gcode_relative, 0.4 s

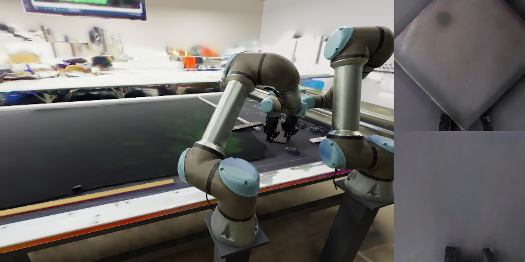R 531 -361 9, 0 5 -100, -100 -4 0, 25. L 528 -224 10, 1 -6 -100, -100 -4 0, 25. Camera -398 555 553, 88 -27 -40, -29 -96 0

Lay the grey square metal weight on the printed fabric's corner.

T1 G91 G1 X-1.3 Y-0.7 Z1.1 A0.0 B0.0 C-0.3 S14.1
T2 G91 G1 X-0.8 Y-0.2 Z0.7 A0.1 B-0.2 C0.0 S14.1
